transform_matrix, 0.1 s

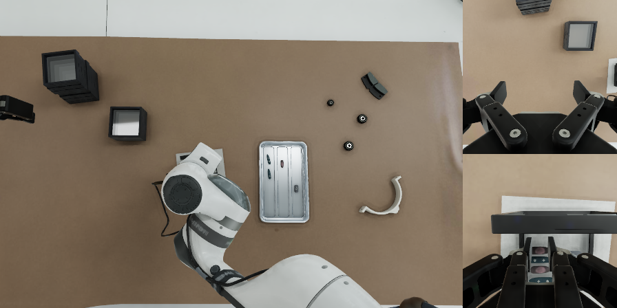R 509 93 26, 22 5 -97, 17 -99 -1, 21. L 581 421 315, 3 -1 -100, 0 -100 1, 88. Camera 427 7 886, 15 -3 -99, 0 -100 3
right matrix: 0.959 0.172 0.223 0.509 0.166 -0.985 0.047 0.093 0.228 -0.009 -0.974 0.026; gripper: 0.021
left matrix: 0.999 -0.001 0.033 0.581 0.000 -1.000 -0.012 0.421 0.033 0.012 -0.999 0.315; gripper: 0.088

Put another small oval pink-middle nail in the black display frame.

right matrix: 0.959 0.172 0.223 0.510 0.165 -0.985 0.048 0.093 0.228 -0.009 -0.974 0.027; gripper: 0.003
